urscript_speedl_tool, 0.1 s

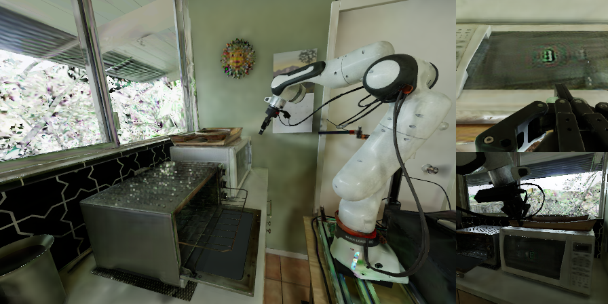R 200 113 979, -44 88 18, -34 2 -94, 0. Camera 477, -1 23 97, 100 4 0

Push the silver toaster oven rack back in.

speedl(in_tool([0.004, -0.003, -0.003, 0.01, 0.00, 0.05]), a=5)
rq_move(254)
